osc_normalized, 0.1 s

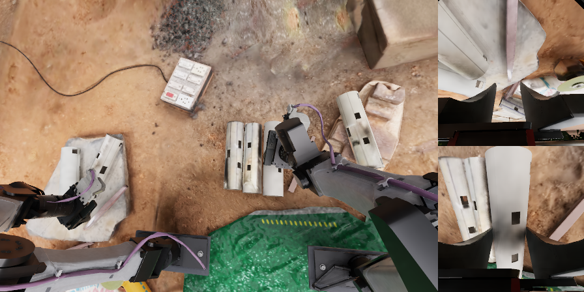R 286 -50 76, 44 28 -86, -3 -95 -32, 60. L 79 561 125, 0 0 -100, -67 -75 0, 47. Camera 153 -4 742, 24 19 -95, 5 -98 -19

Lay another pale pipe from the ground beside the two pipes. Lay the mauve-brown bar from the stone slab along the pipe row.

[0.000, 0.000, 0.000, 0.000, 0.000, 0.000, 0.08, 0.000, 0.000, 0.000, -0.001, -0.003, 0.000, -0.06]
